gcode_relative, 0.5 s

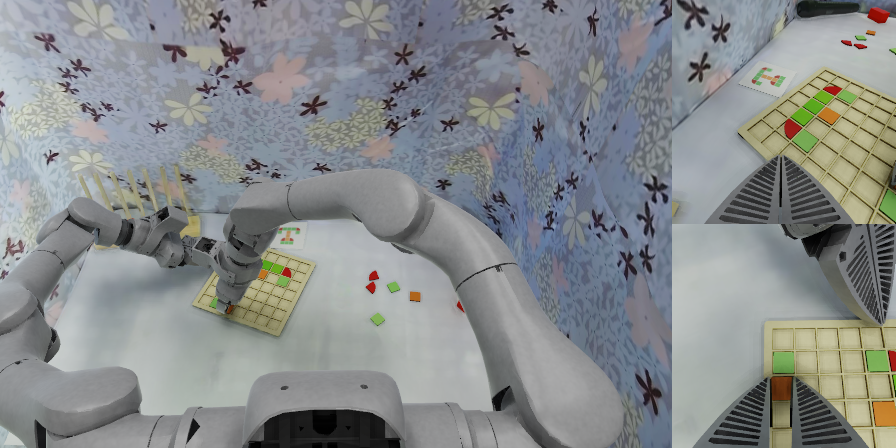R 466 223 25, 12 28 -95, 92 -39 0, 21. L 601 259 24, 25 -67 -70, -94 -35 0, 0. Camera -136 0 998, 66 -2 -75, -2 -100 2

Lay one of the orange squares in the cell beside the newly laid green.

T1 G91 G1 X1.3 Y-0.5 Z0.5 A0.0 B-0.4 C-0.9 S18.8
